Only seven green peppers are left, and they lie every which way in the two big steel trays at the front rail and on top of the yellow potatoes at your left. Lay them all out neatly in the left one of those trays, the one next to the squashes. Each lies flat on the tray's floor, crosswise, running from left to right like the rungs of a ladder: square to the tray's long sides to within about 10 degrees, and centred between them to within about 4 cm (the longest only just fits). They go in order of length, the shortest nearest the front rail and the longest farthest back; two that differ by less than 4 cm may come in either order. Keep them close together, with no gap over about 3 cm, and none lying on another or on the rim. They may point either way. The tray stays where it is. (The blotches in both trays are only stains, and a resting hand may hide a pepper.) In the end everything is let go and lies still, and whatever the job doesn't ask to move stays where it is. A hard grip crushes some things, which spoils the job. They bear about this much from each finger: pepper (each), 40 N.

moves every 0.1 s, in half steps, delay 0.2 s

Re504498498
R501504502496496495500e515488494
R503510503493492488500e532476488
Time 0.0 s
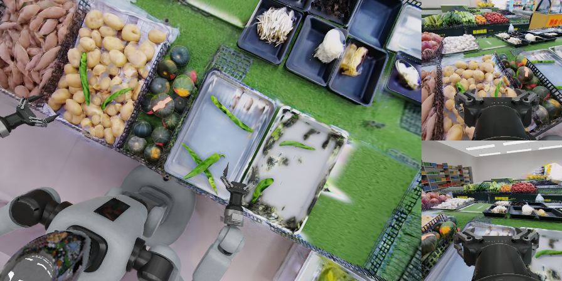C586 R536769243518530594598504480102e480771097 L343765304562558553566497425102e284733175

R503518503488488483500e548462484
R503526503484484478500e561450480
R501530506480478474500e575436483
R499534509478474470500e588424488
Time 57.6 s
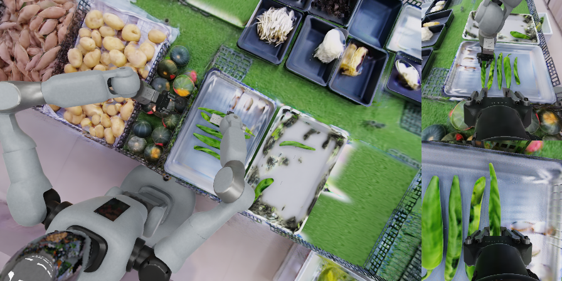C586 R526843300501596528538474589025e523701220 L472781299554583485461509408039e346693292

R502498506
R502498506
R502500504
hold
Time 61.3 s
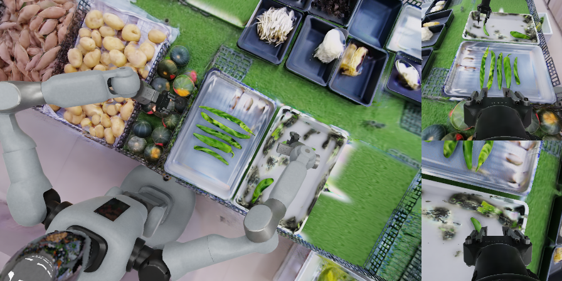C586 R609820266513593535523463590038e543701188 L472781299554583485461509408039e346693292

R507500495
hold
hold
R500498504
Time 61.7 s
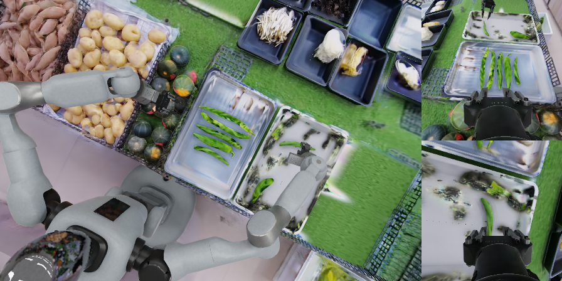C586 R614820260515593533524464590038e544703185 L472781299554583485461509408039e346693292

R500498504
hold
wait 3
R500522504499500498513
R502546510499500494513
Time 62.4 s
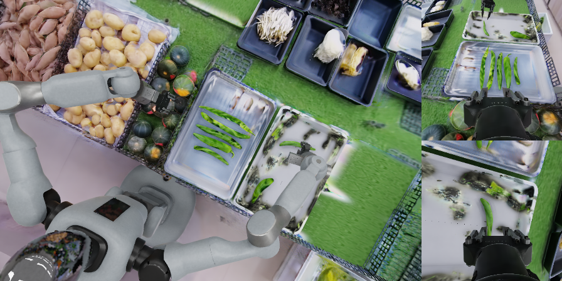C586 R614820261515593533524464590038e544704186 L472781299554583485461509408039e346693292

R500558511499502492509
R501556508496502491500
R502532504498502494500
R502528504498502494500
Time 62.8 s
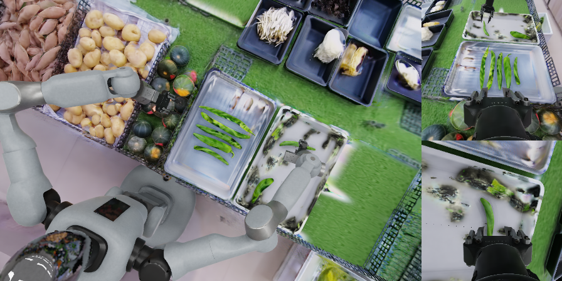C586 R615829263521592532524464590050e543708189 L472781299554583485461509408039e346693292

R507530506499502494500
R500528504
R503522503
R507518506
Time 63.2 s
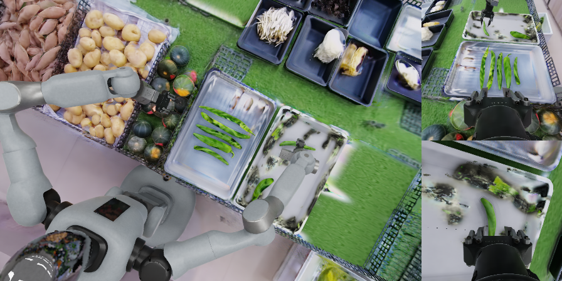C586 R614835263523592531523464590050e542713192 L472781299554583485461509408039e346693292

R502520506
R502512504
R503510503
R502512504e492510517
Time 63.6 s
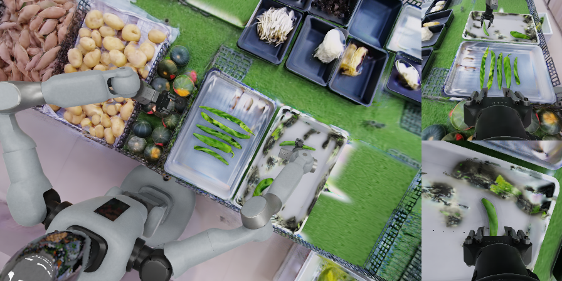C586 R615839264524592531523464590050e542716194 L472781299554583485461509408039e346693292

R502516504e493512518
R506514498
R506508498
R504502498
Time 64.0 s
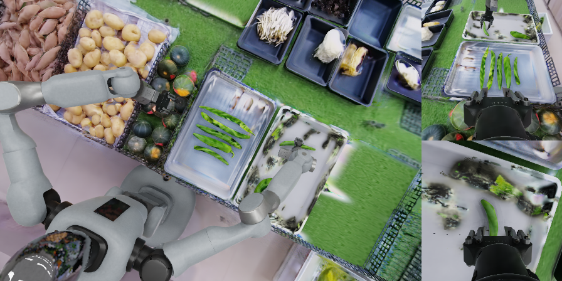C586 R615841265523592531523464590050e541718196 L472781299554583485461509408039e346693292

hold
hold
R502500499499500498460
R503500501499500498460
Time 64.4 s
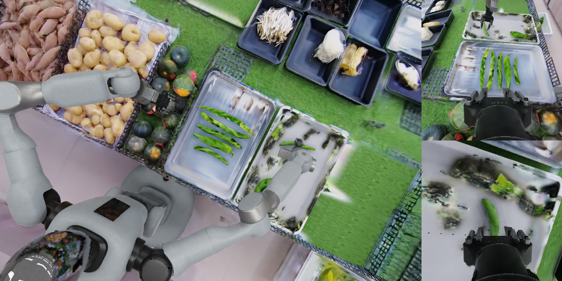C586 R615842265524592531523464590050e540719196 L472781299554583485461509408039e346693292

R500502500500500500460
R500500500500500500479
R502500499500500500482
R502500499500500500482
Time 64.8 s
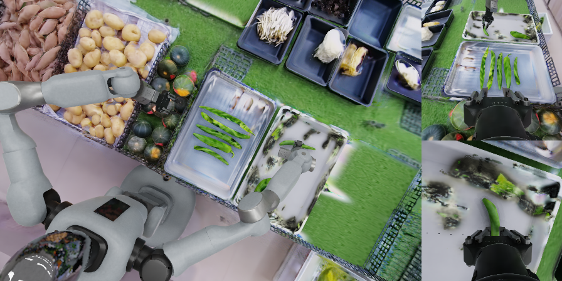C586 R615842265524592531523464590019e541718196 L472781299554583485461509408039e346693292

R502468499499502498482
R500436500
R468416496500508500490
R434418487500512500490
R400428486500514504490
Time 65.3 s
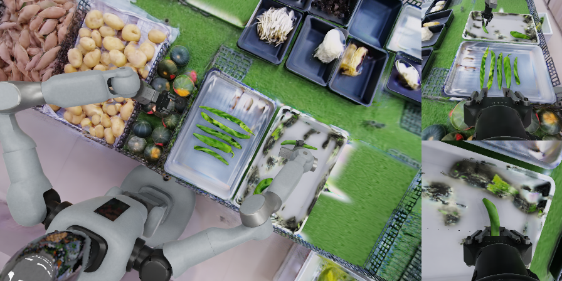C586 R615831264527592530526463589019e541708193 L472781299554583485461509408039e346693292

R394432487502518504490e492398456
R394434487502518504490e488410457
R396434486499518503490
R408442487499516503490
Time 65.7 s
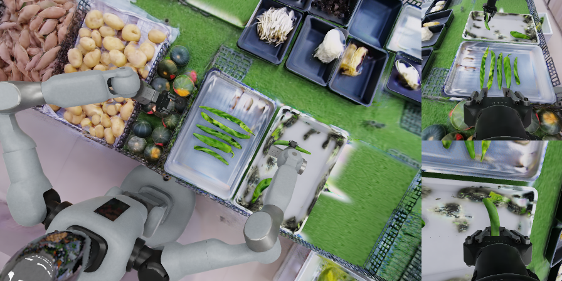C586 R598816262531591526537463585019e541688184 L472781299554583485461509408039e346693292

R415448491501514502490
R452472490501508502490
R479492496
R498502494
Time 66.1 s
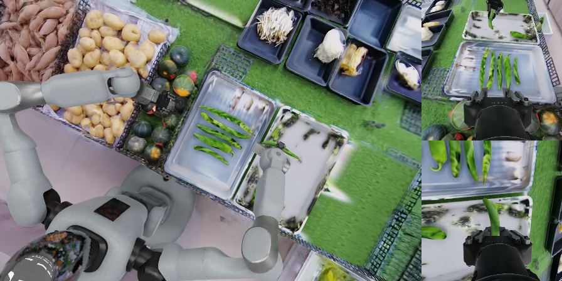C586 R583806260533592524546463581019e539678178 L472781299554583485461509408039e346693292

R498502496
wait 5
R490504507e498500505
R463512525505498502490e496498517
R423522548511496506490e490496533
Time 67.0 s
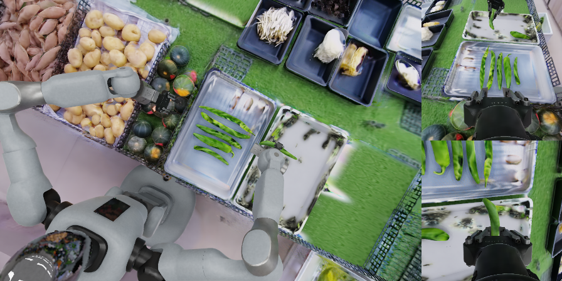C586 R583807259532592523546463581019e538677179 L472781299554583485461509408039e346693292

R384534559512496508490e485496550
R355544558510496509490e479498563
R331554547509496511490e472500573
R319560525507498510490e469504579
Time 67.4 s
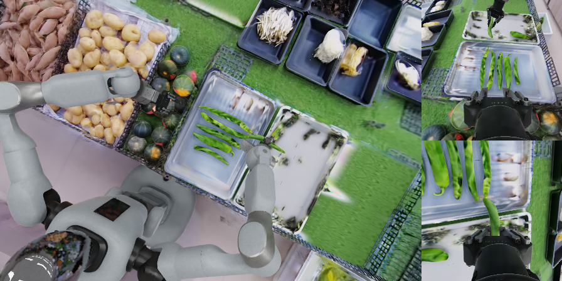C586 R563812270528591532548458577019e536677187 L472781299554583485461509408039e346693292

R320564497502500506490e464508583
R324564469497500503490e459512583
R337560439492500501490e456514580
R357552420488500498490e454516576
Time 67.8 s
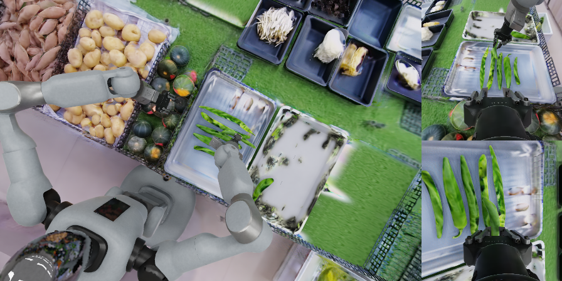C586 R530824272525590535551457574019e529678202 L472781299554583485461509408039e346693292

R380542408487498495490e456518569
R403532407486496493490e458520559
R426522414486494493490e464518548
R447514433489494494490e472514536
